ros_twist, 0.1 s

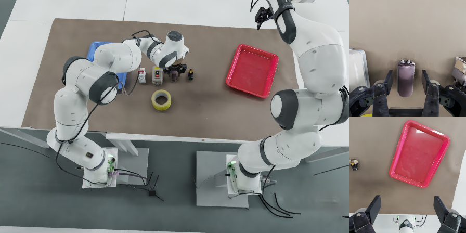R 547 -411 386, -3 -1 -100, 2 -100 1, 88. L 514 7 15, 1 0 -100, 10 -100 0, 54. Camera -183 -6 1142, 35 0 -94, 4 -100 2

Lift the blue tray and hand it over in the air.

right_twist: {linear: {x: 0.000, y: 0.000, z: 0.000}, angular: {x: 0.00, y: 0.00, z: 0.00}}
right_gripper: {position: 0.088}
left_twist: {linear: {x: -0.004, y: -0.001, z: 0.084}, angular: {x: 0.01, y: 0.02, z: 0.02}}
left_gripper: {position: 0.053}
